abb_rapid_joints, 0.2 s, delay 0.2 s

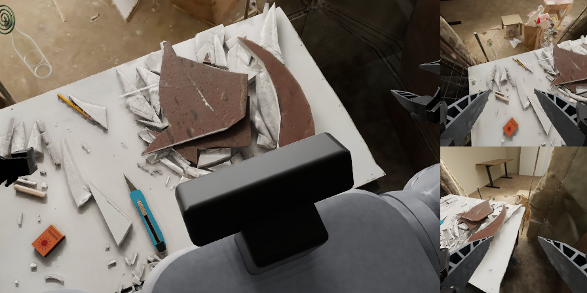R joints 7 50 -34 -119 51 7 34, 249 -405 218, 76 29 -58, 35 -94 -2, 78. L joints 53 13 -28 -131 -99 28 18, 357 301 220, 55 -15 -82, -25 -97 0, 78. Camera 6 55 905, 33 -13 -93, -36 -93 0
T_ROB_R: MoveAbsJ [6.6,50.4,-33.5,-119.4,51.2,7.3,33.8], vmax, fine, tool0;
T_ROB_R: g_MoveTo 78.4;
T_ROB_L: MoveAbsJ [53.0,12.8,-28.3,-130.6,-98.8,28.2,18.2], vmax, fine, tool0;
T_ROB_L: g_MoveTo 78.4;

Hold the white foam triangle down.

T_ROB_R: MoveAbsJ [6.5,48.5,-35.4,-121.5,48.3,6.9,32.7], vmax, fine, tool0;
T_ROB_L: MoveAbsJ [54.5,13.9,-25.5,-133.2,-96.4,23.0,19.0], vmax, fine, tool0;
T_ROB_L: g_MoveTo 22.3;
